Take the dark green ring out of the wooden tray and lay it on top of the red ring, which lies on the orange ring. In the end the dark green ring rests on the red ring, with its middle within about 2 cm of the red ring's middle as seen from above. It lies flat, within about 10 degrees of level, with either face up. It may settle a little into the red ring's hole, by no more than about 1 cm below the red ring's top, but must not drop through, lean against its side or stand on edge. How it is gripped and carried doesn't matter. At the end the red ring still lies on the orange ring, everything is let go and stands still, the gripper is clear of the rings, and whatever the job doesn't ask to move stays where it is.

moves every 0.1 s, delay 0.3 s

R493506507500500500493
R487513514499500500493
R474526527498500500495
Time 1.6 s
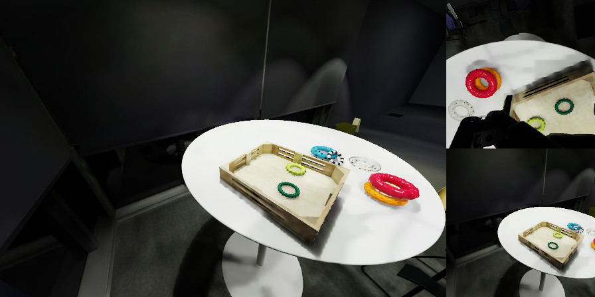C528 R583512285498599510403500474089e668437194

R465536539
R457545549497501498500
R452551556496501497500
R448555559495501497500
R446557560495501498500
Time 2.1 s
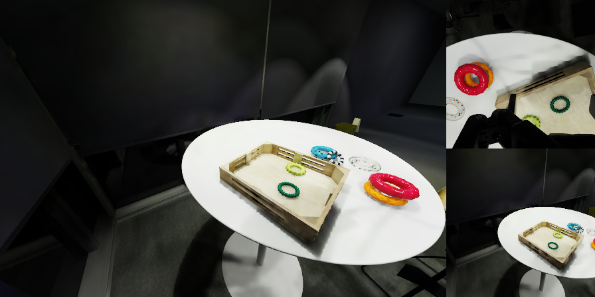C528 R576519291496599509404499473081e663433202

R446560558495501498500
R447562556495501499500
R449566553495501499500
R452569550496501500500
R461564541496501500500
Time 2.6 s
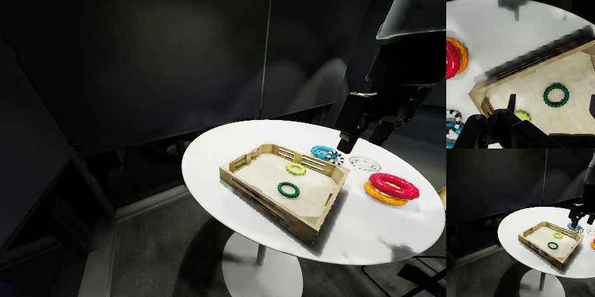C528 R560539310499600505404501473082e643428232

R469558533497501500500
R480545523
R487534517
R492519511
R495507507
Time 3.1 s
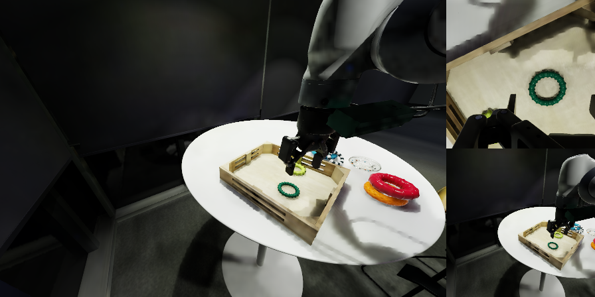C528 R547563323500600500404500473082e629436261

R497500506
R498497505
R499498505
R500498504
R501499503
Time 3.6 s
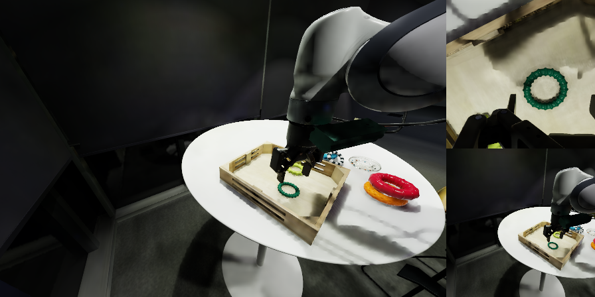C528 R544570325499600498404499473082e626441268

R501499502
hold
hold
R500509501
R501517501
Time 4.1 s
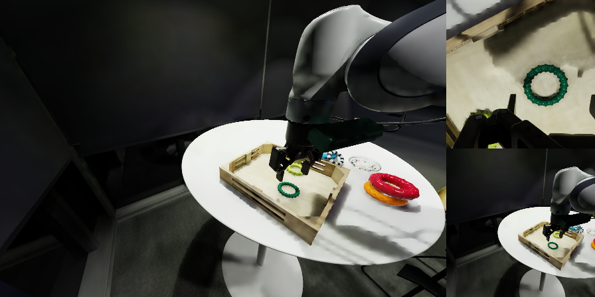C528 R544570326500600500404500473082e625441268

R501523500
R501521499
R500520498
R500517498
R500515498
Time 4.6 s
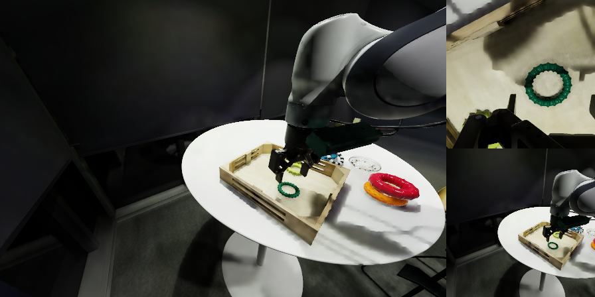C528 R544573327500600501404500474082e625442270

R500514498
R500514498
R500513498
R500513498
R500511499
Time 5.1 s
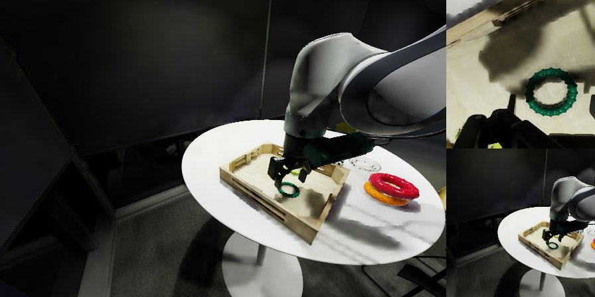C528 R544578327500600501404500474082e623444272

R500508499
R500505499
R500503499
R500503499
R500503499
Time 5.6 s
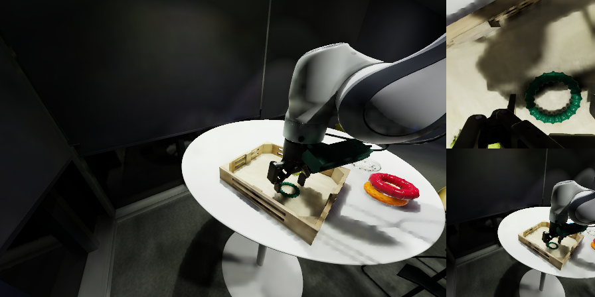C528 R544581327500600500404500473082e622445273

R500502499
hold
hold
hold
hold
R500500500500500500460
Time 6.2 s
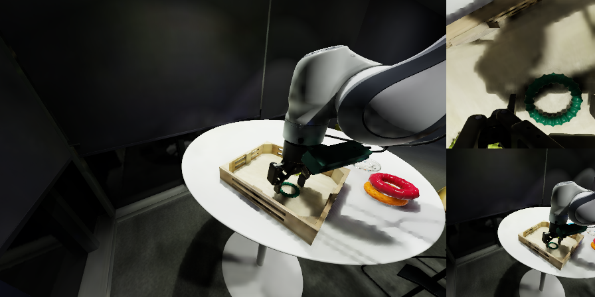C528 R544582327500600500404500473082e622446274

R500500500500500500460
R501500500500500500460
R501499500500500500460
R501500500500500500460
R501499500500500500460
R501492500500500500460
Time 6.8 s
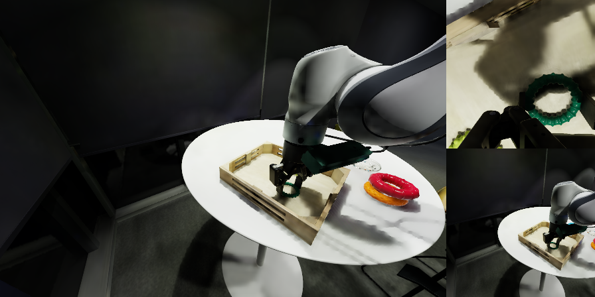C528 R544582327500600500404500473063e622445274

R501486500
R501471500
R501457499
R513438496
R525424493
R551432489497500499490
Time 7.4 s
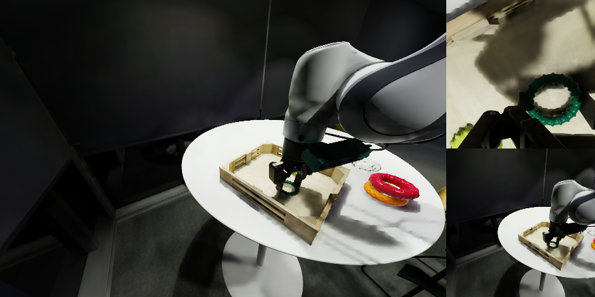C528 R544579328499600502404500473063e623444272

R574446485497499499490
R592469481497499499490
R600484477497499499490
R601492476
R598494477
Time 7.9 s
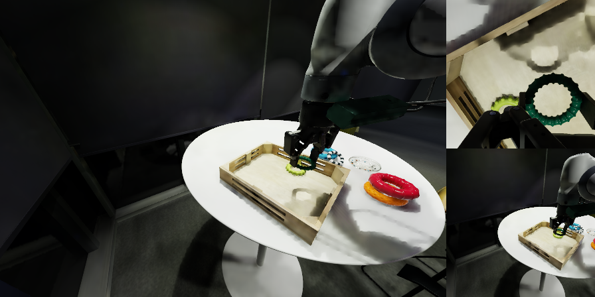C528 R555559329500600502403500475063e632435260

R595496479
R593497481501498503490
R579502482501498503490
R564506484501498503490
R541511486501498503490
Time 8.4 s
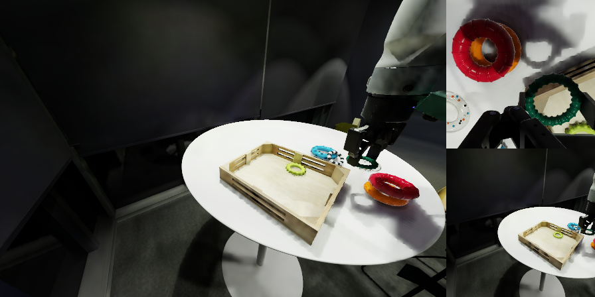C528 R591558325503600499403503475063e643428243

R524515490501498503490
R511510493500498503490
R505504496500499503490
R502500498500499503490
hold
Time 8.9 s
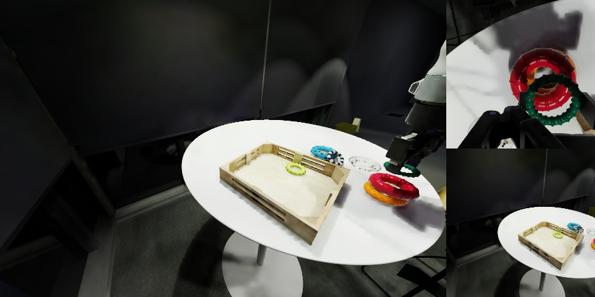C528 R612562322502600500403502475063e648427234

R500498499
R500498499
R501498499
R501498499
R501498499
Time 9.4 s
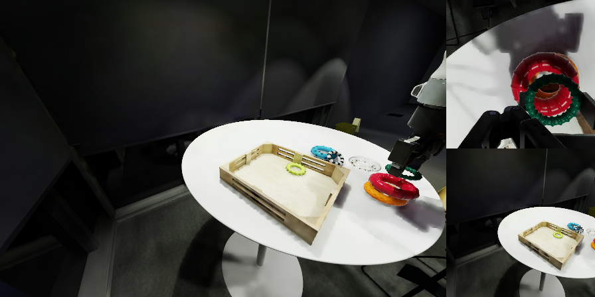C528 R612563321501600500403501475063e648427234

R500498499
hold
hold
hold
hold
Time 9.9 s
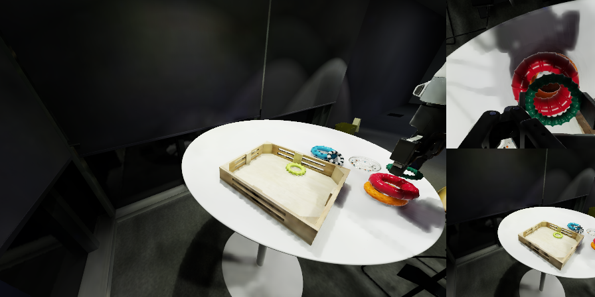C528 R613563321500600500403500474063e649427233

hold
R502506498
R504510496
R505513495
R503511497
R501511499
R500511501
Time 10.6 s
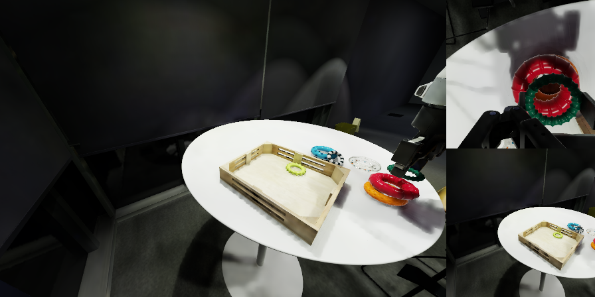C528 R613564320500600500403500474063e649427233

R500513502
R500514502
R500515502
R499513502
R499510502
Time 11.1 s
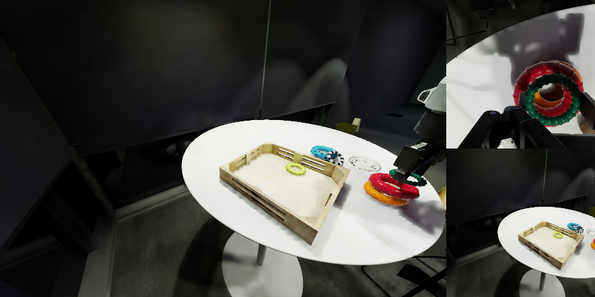C528 R614566319499600501403500474063e648427234

R499507503
R500506503
R500505503
R500504503
R500503503
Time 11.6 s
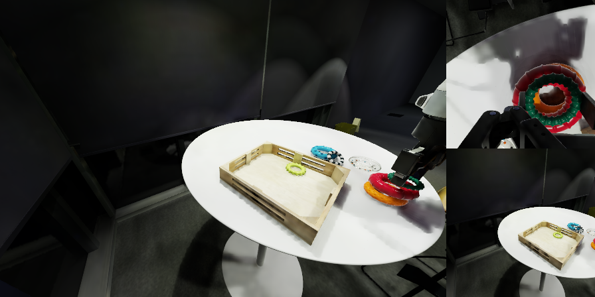C528 R614569318499600500403499475063e648427236

R500501503
R500500503
R500499503
R500499502
hold
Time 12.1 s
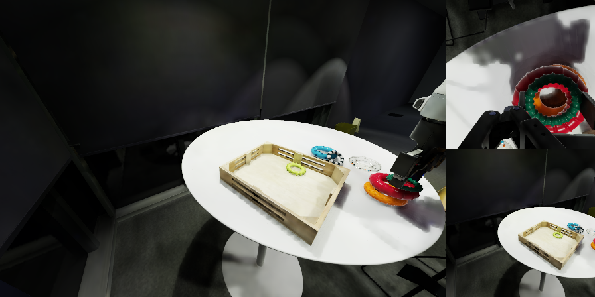C528 R614570319499600500404499474063e648427238

hold
hold
hold
R499500501
R498501504
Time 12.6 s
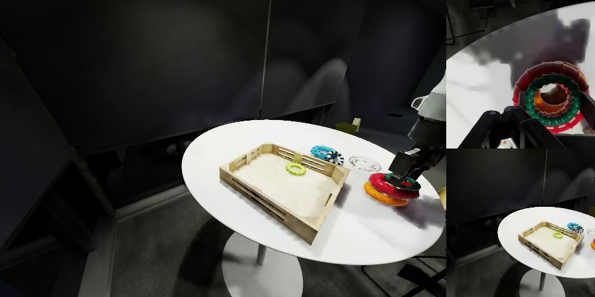C528 R614570319500600500403500474063e647427238

R497502506
R497502506
R498502504
R499501502
hold
hold
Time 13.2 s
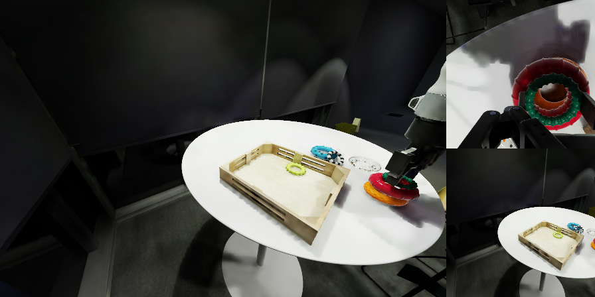C528 R613570321500600500403500474063e647427240

hold
hold
R500500500500500500515
R500500500500500500515
R500500500500500500515
R500500500500500500509
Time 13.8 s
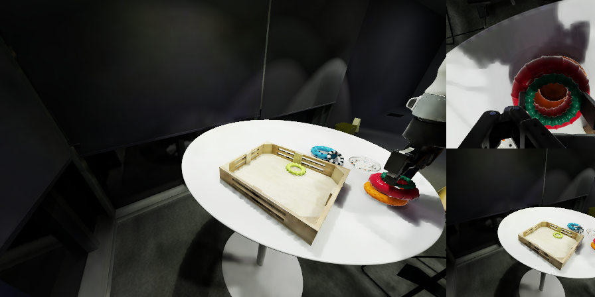C528 R613570321500600500403500474063e647427241

R500495500
R500491500
R500482499
R501474498
R501461497
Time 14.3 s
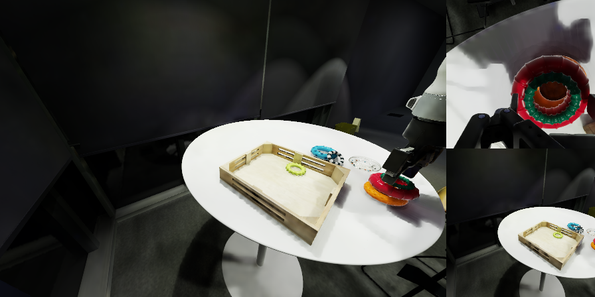C528 R613570321500600500403500474077e647427240

R501451496
R500449494
R499451493
R497461491
R495469490499498503500
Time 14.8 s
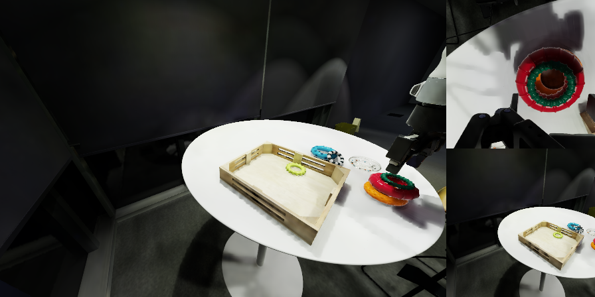C528 R614561323502600500403502475077e648427234

R494481490498498503500
R493489490498498504500
R492494491498498504500
R492497491498498504500
R492497491498498504500
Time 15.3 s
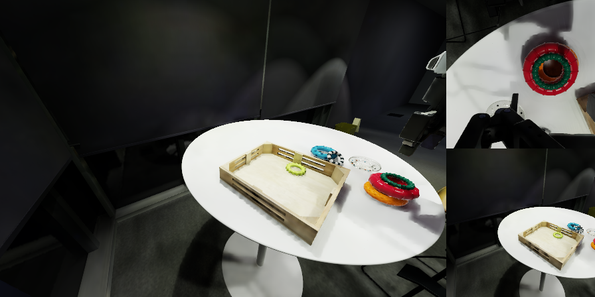C528 R615549323503600502403504476077e651427224

R492497491498498504500
R494497492498498503500
R497497495
R499498497
hold
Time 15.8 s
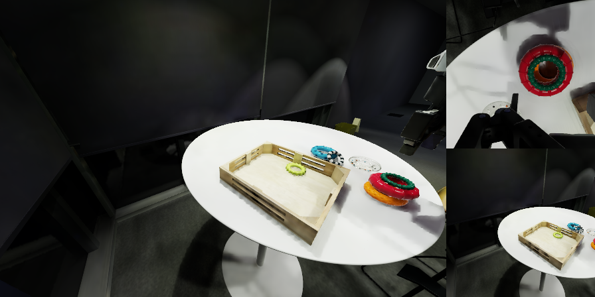C528 R614549322501600501403501474077e651427224

hold
R501502499
R501502499
hold
hold
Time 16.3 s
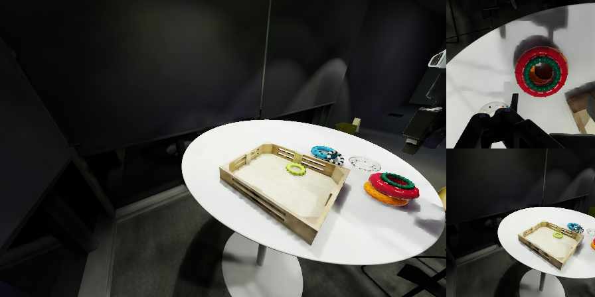C528 R613548321500600500404500473077e651427222

hold
hold
hold
hold
hold
hold
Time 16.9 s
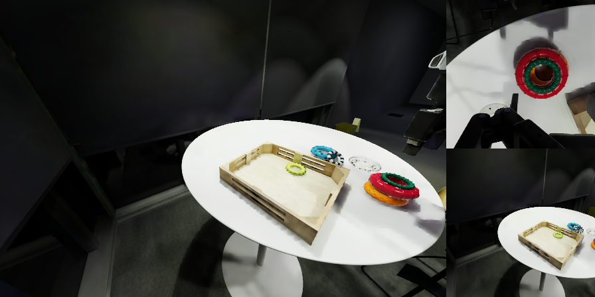C528 R613548321500600499404500473077e651427222

hold
hold
hold
hold
hold
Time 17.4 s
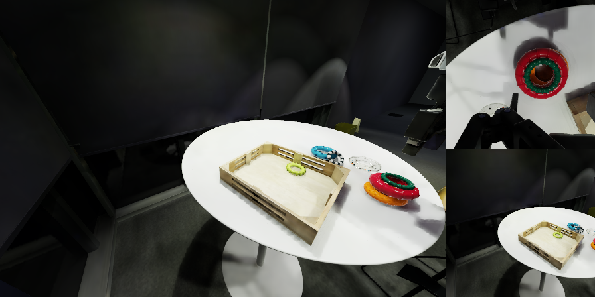C528 R613548321500600499404500473077e651427222

hold
hold
